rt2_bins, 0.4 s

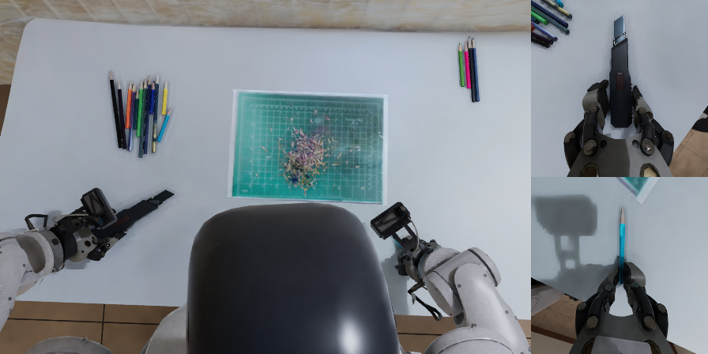R 191 -269 11, 25 17 -95, 55 -84 0, 6. L 251 303 18, 34 -57 -75, -86 -51 0, 37. Camera 128 7 1313, 16 0 -99, -2 -100 0

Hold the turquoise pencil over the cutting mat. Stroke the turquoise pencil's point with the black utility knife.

0 128 128 128 128 128 128 255 128 127 128 128 128 128 255
